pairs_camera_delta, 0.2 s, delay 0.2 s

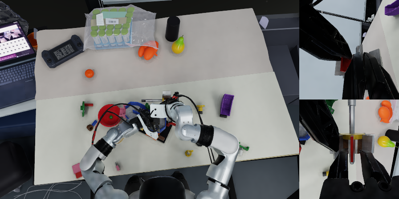R 71 12 862, -18 -22 96, -4 -97 -23, 15. L 61 38 882, 89 -44 16, 10 52 85, 3. Camera 1021, -1 -36 -93

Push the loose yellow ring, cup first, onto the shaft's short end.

R: position x=+6 y=+6 z=-25 rotation rx=+0.1 ry=+0.6 rz=+0.3 grip=+1 | L: position x=+0 y=+0 z=+1 rotation rx=-0.1 ry=-0.3 rz=-0.1 grip=-3
